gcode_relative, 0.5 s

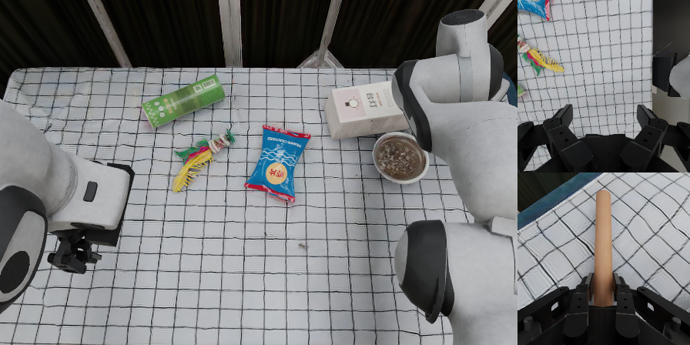R 700 -429 37, -28 -40 -87, -82 57 0, 25. L 330 255 299, -1 1 -100, -100 -2 1, 85. Camera 243 14 846, 35 3 -94, 13 -99 1

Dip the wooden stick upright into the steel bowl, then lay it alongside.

T1 G91 G1 X0.0 Y-0.3 Z-10.8 A-0.5 B0.4 C-0.3 S0.0
